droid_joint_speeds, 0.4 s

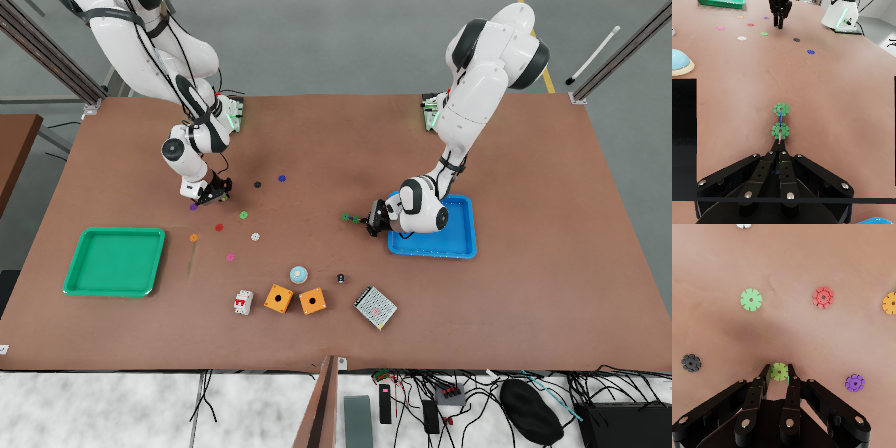R joints 10 8 1 -161 6 169 -24, 355 -459 12, 0 0 -100, 50 -87 0, 31. L joints -24 37 -6 -112 -59 135 121, 471 126 21, -26 -60 -75, -96 24 14, 2. Camera 848 29 1043, -34 -1 -94, 0 100 -1

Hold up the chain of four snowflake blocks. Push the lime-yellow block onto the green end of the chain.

[0.01, -0.16, -0.02, -0.02, -0.04, -0.14, 0.03, 0.99, -0.01, -0.04, 0.00, -0.02, 0.02, 0.02, -0.03, 1.00]
